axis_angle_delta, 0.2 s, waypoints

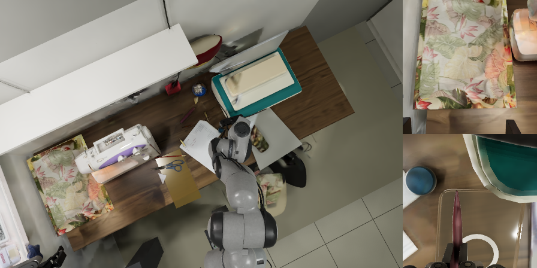R 472 -553 56, -2 -1 -100, -13 -99 1, 8. L 344 358 383, 44 -1 -90, 0 -100 1, 88. Camera 422 -338 1489, 10 -5 -99, -41 -91 0

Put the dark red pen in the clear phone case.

right position: -2.3 -1.6 1.4; rotation: 0.02 -0.43 -0.90 2.7; gripper: 0.0
